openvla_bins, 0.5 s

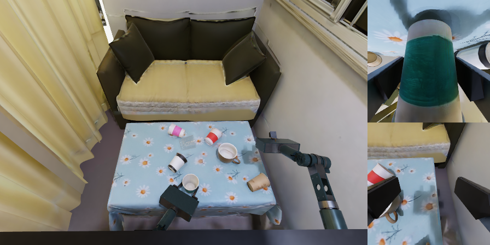R 409 84 884, -1 -16 99, 100 3 1, 80. L 31 311 855, 45 -32 83, -87 -38 32, 67. Base. Camera 908, 1 -64 -77

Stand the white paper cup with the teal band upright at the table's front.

128 128 128 128 128 128 255 128 133 134 128 127 128 207 128 128 128
